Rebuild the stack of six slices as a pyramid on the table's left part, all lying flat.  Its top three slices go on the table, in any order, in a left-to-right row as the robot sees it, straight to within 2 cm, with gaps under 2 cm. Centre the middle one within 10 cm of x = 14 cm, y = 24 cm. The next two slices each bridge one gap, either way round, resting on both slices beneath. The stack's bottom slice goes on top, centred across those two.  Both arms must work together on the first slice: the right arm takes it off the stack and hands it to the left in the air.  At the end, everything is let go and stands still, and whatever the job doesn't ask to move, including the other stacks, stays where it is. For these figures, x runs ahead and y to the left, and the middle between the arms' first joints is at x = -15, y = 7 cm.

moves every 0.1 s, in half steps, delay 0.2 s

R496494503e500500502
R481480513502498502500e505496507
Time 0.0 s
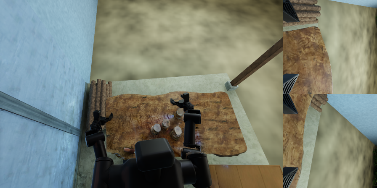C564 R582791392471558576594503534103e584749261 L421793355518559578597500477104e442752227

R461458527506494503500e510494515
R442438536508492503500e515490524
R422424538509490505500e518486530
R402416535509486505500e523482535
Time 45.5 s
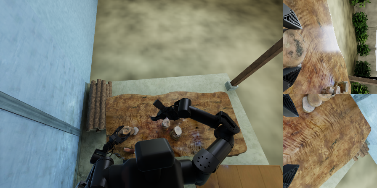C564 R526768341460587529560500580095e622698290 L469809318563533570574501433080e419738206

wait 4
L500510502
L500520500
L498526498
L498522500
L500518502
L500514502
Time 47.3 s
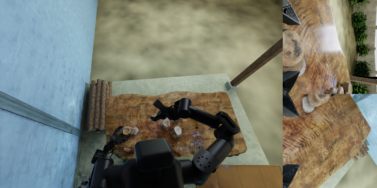C564 R526768341460587529560500580095e622698289 L469814318563533570574501433096e422740208

hold
hold
L493484491
L486468482
L468448468
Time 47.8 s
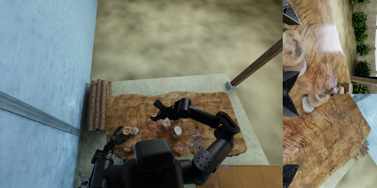C564 R526768341460587529560500580095e622698289 L469813317563533570574501433096e420739207

L460436455
L455436447
L454440443
L466458456
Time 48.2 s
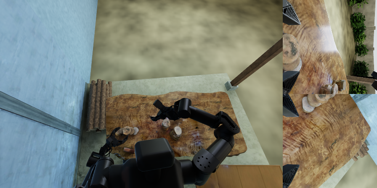C564 R526768341460587529560500580095e622698289 L462801311563532571574501433096e414731200

L478474469
L490490483
L493496495
hold
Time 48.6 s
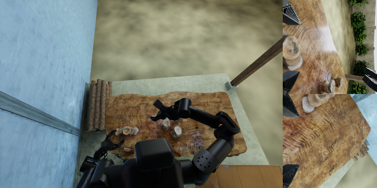C564 R526768341460587529560500580095e622698289 L458795305563533570574501433096e409723194

hold
hold
hold
hold
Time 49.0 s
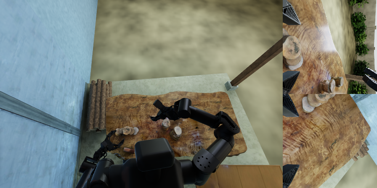C564 R526768341460587529560500580095e622698289 L458794304563533570574501433096e409722194

hold
hold
hold
hold
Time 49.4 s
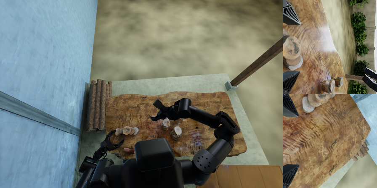C564 R526768341460587529560500580095e622698289 L457794304563533570574501433096e409722194

hold
hold
hold
hold
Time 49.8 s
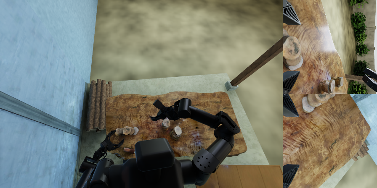C564 R526768341460587529560500580095e622698289 L457794305563533570574501433096e409722194

done
